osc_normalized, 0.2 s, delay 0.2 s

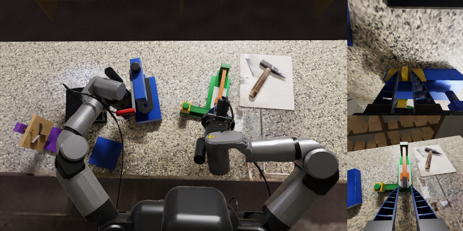R 433 -136 183, 71 -13 -69, -19 -98 -1, 32. L 473 250 40, -1 -13 -99, 98 19 -4, 29. Camera 147 1 1083, 28 5 -96, 2 -100 -4

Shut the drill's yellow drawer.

[0.000, 0.000, 0.000, 0.000, 0.000, 0.000, 0.37, -0.003, 0.023, 0.050, 0.000, 0.000, 0.000, 0.42]
